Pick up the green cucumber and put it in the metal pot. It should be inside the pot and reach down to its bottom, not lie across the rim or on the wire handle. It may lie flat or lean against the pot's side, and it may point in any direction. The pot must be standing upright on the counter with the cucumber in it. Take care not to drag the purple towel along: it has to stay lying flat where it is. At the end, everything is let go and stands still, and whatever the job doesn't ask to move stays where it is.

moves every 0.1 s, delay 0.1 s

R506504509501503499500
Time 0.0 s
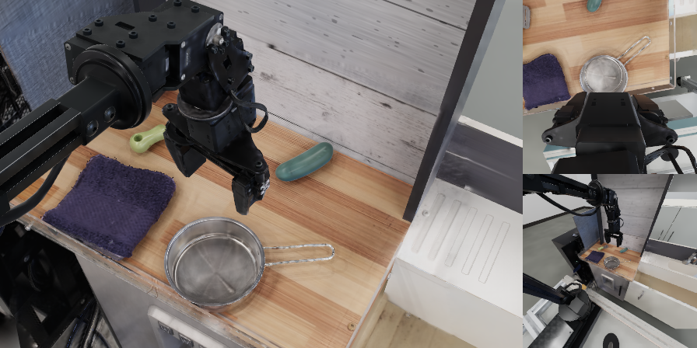C556 R489615325504600499423504563052

R512510518502507499500
R516515525502508499500
R518520526501507499500
R516520525500505500500
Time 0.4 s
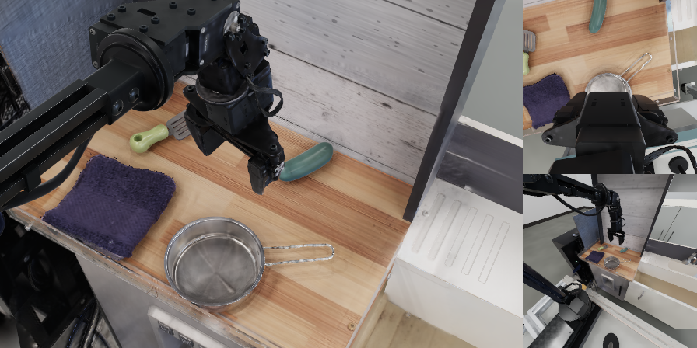C556 R494617332507600504427503568052

R516522524500506500500
R517523526500507499500
R516523524500506500500
R515526522501506500500
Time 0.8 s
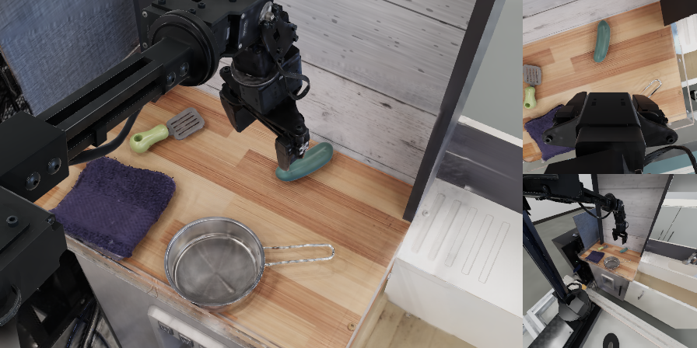C556 R500623343509599506432501574052

R516528521501507499500
R515527518500506500500
R509519510499503501500
R507518506499504500500
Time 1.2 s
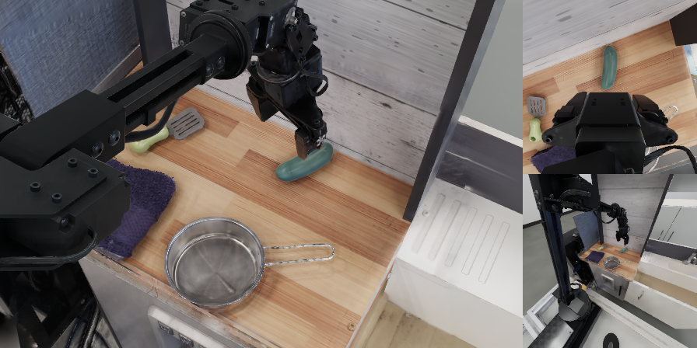C556 R505631351510599509437500578052

R507518506500506499500
R507520505500505500500
R505517504499504500500
R504514503499503500500
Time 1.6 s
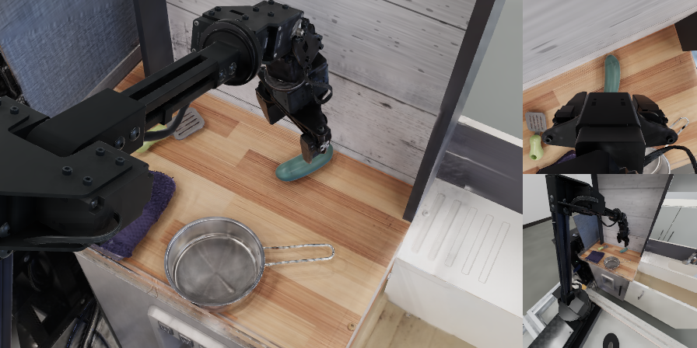C556 R507636354511599510441498581052

R504513502
R503513500
R502512499
R502512499
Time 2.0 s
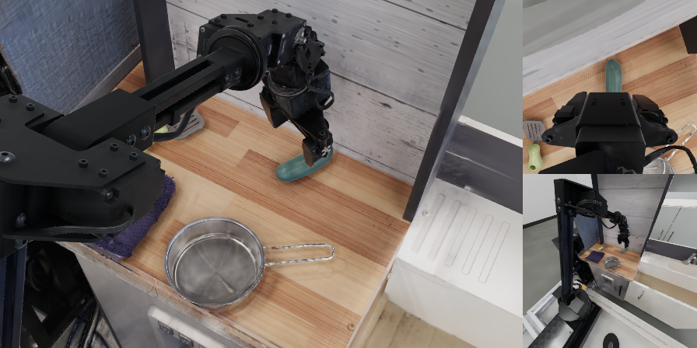C556 R508639356512599511442498582052

R502513499
R502510498
R501508497
R502506498
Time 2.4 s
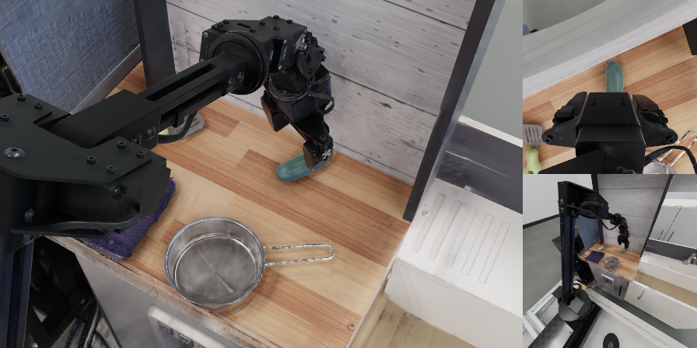C556 R508641356512599511442498582052

R502505498
R502505497
R501504498
R501503499
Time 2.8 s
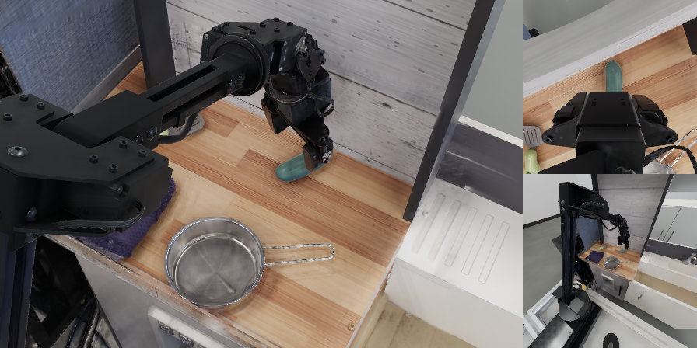C556 R508642356512599510443499582052

hold
hold
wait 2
R502508499
R501514498
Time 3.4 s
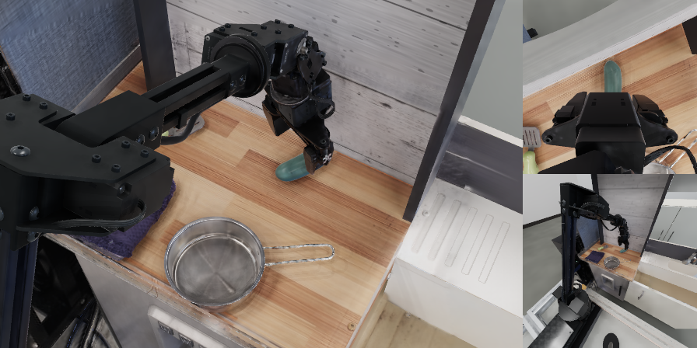C556 R508643356512599510443499582052

R502515497
R500513498
R500511498
R500510498
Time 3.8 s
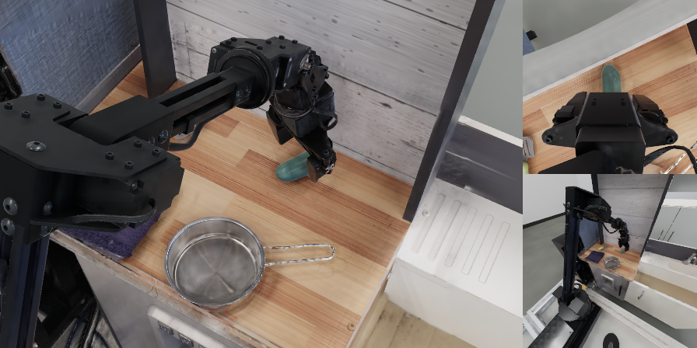C556 R509647356512599510443498582052

R499509498
R499508499
R499509499
R499507499
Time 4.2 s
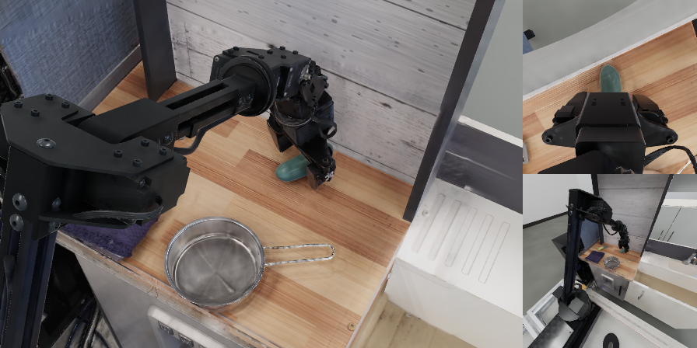C556 R510650356512599510443498582052

R499504499500500500460
R499501499500500500460
R499501499500500500463
R499501499500500500477
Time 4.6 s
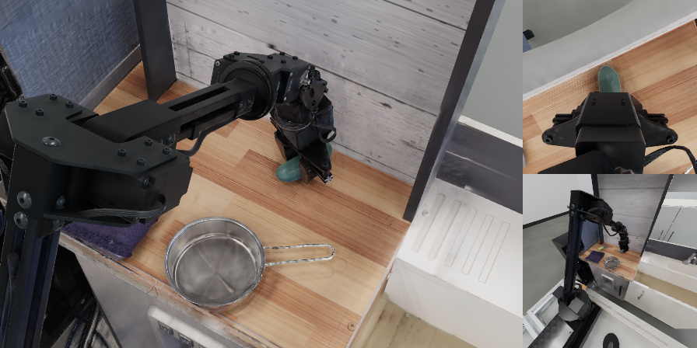C556 R510652356512599510443498582024

R499501499500500500478
R499501499499500500478
hold
hold
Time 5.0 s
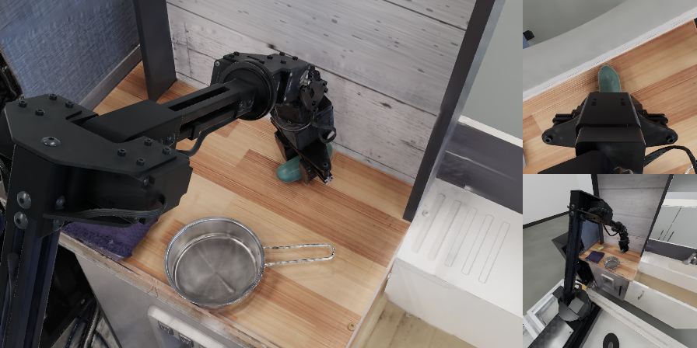C556 R510652356513599510444498583024

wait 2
R498489498
R497477496
R488466485
R482456478
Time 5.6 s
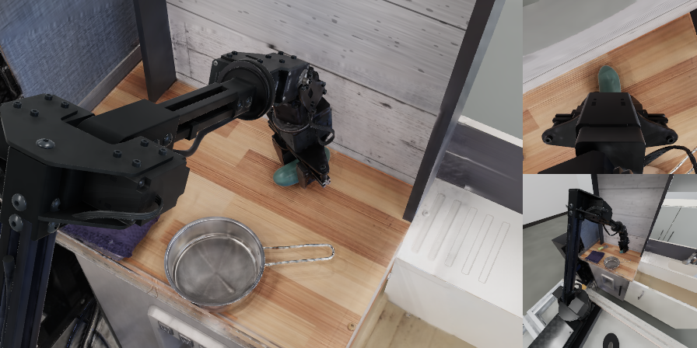C556 R508650353511599507444501583024

R479463475
R479474475
R480482476
R479485478503499499490
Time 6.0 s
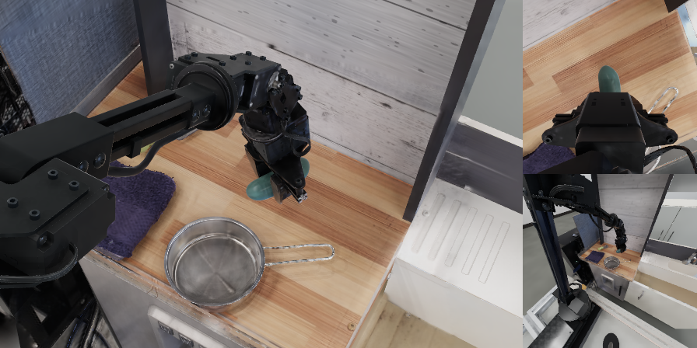C556 R501640341510599505445501583024

R479489477504499499490
R479492478503499499490
R487492489
R489495492503498499490
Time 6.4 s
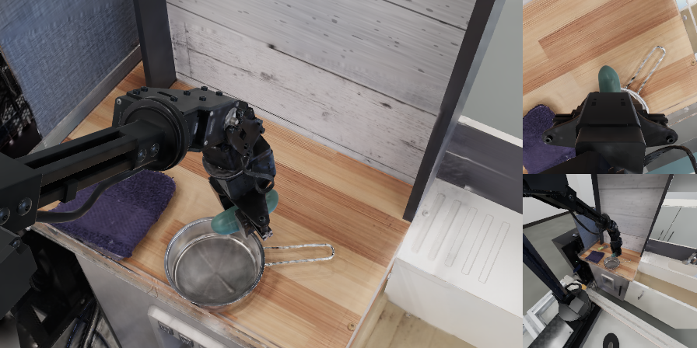C556 R493638331510599506445501584024

R489498491
R489499490
R492497494
R493498496
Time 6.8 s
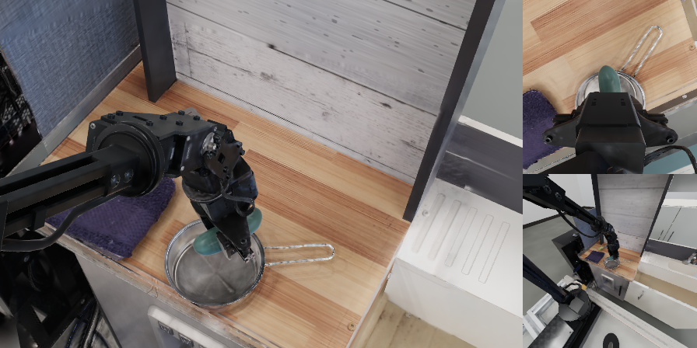C556 R489639326510599507444500583024

R495498498
R495499499
R496499500
R496499500
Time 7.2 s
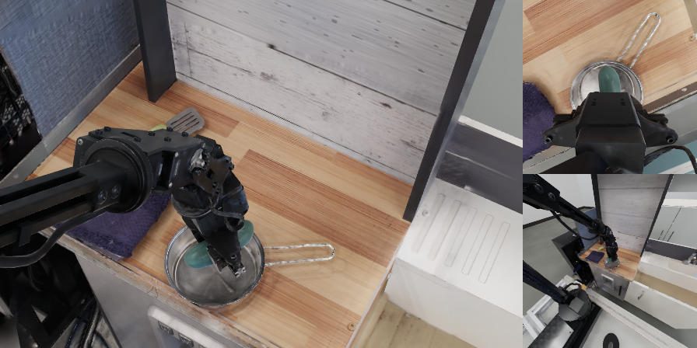C556 R487640323510599507444500583024

R495500499
R497498500
R498496503
R499495505
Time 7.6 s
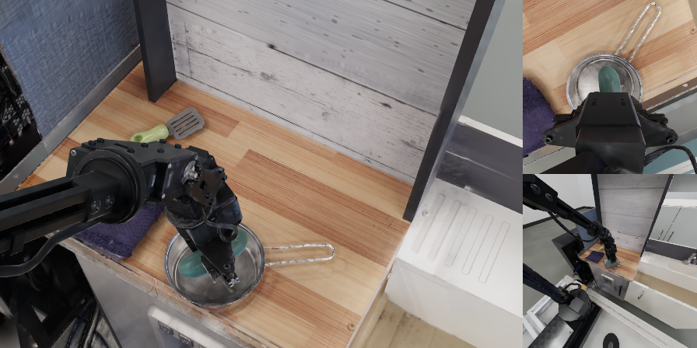C556 R486642322510599507444500583024

R499496505
R500496504
R500495504
R500497504
R500498503
hold
